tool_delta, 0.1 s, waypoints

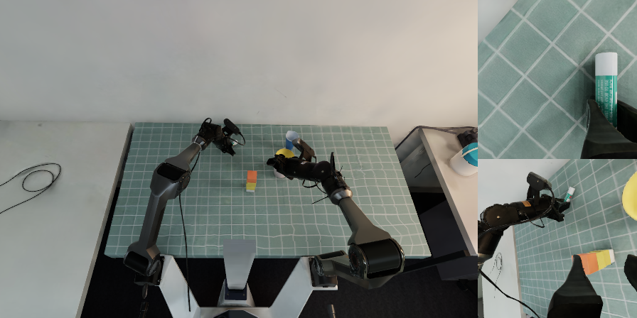R 130 822 456, -55 68 49, 71 69 -16, 46. L -49 1004 647, 24 94 25, 67 2 -75, 18. Camera 1022, 0 86 51, 100 0 0

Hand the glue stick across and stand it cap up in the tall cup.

R546478524504498494499 L525513453494522510486
